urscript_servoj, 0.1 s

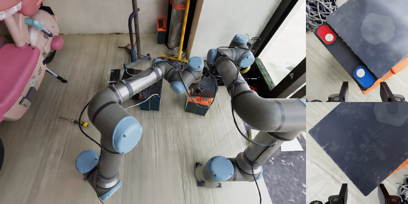R joints -87 -104 -87 -87 97 -131, 558 -405 231, -14 14 -98, 72 69 0, 48. L joints -131 -114 -78 -61 90 5, 462 -241 236, 21 -21 -96, -72 -70 0, 49. Camera -184 -2 1075, 55 2 -84, 5 -100 1
servoj([-1.5136, -1.8150, -1.5130, -1.5136, 1.6923, -2.2878]) # right
rq_move(115) # right
servoj([-2.2871, -1.9958, -1.3691, -1.0730, 1.5679, 0.0807]) # left
rq_move(113) # left

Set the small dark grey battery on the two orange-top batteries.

servoj([-1.5184, -1.8164, -1.4785, -1.5473, 1.6916, -2.2925]) # right
rq_move(114) # right
servoj([-2.2850, -1.9813, -1.3607, -1.0959, 1.5673, 0.0827]) # left
rq_move(114) # left
